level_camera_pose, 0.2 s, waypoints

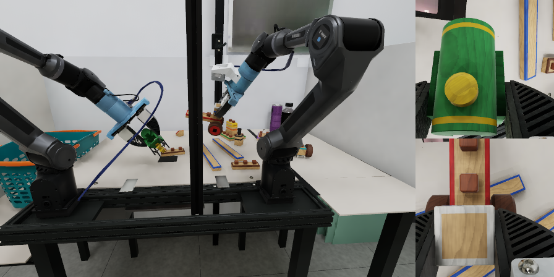R 39 125 700, -51 78 37, 14 -34 93, 31. L -188 202 640, 62 74 27, 73 -66 13, 45. Camera 318, 0 31 95, 100 0 0
R510531425449578537514466593031 L453551410562574527573434513045

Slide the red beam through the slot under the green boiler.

R509532424449578536514466593000 L453547411563573529577437491000
